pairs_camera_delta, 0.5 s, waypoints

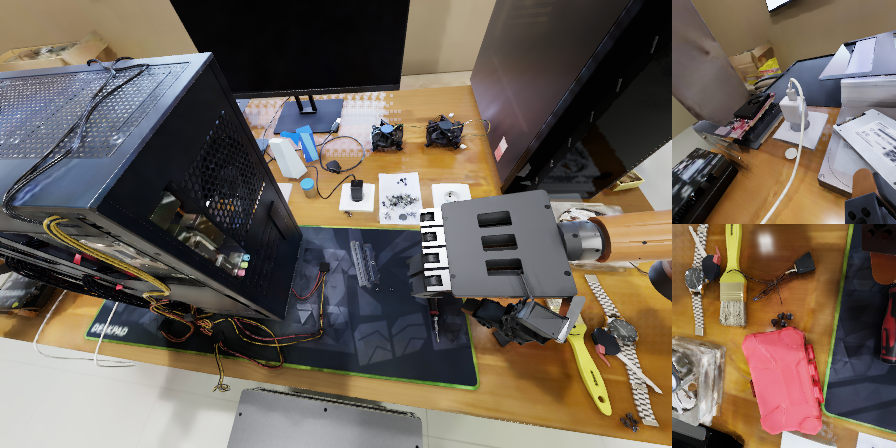R 194 120 403, 28 56 78, 70 44 -57, 41, tips -95 -76 147, -97 -116 151, -74 -135 149, -37 -90 43, -19 -109 35. L -497 -73 631, -33 -10 94, 56 -82 10, 97, tips -95 64 157, -137 165 150, -113 186 147, -37 90 43, -19 109 34. Camera 499, -12 -52 -84

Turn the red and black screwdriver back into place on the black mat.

R: position x=+0 y=+0 z=+0 grip=-1 thumb thumb_x=+0 thumb_y=+0 thumb_z=+0 index index_x=+0 index_y=+0 index_z=+0 middle middle_x=+0 middle_y=+0 middle_z=+0 ring ring_x=+0 ring_y=+0 ring_z=+0 little little_x=+0 little_y=+0 little_z=-1 | L: position x=-10 y=+52 z=-82 rotation rx=+0.1 ry=-0.3 rz=+0.0 grip=-1 thumb thumb_x=+0 thumb_y=+1 thumb_z=-1 index index_x=-1 index_y=+1 index_z=+0 middle middle_x=+0 middle_y=+0 middle_z=+0 ring ring_x=+0 ring_y=+0 ring_z=+0 little little_x=+0 little_y=+0 little_z=+0
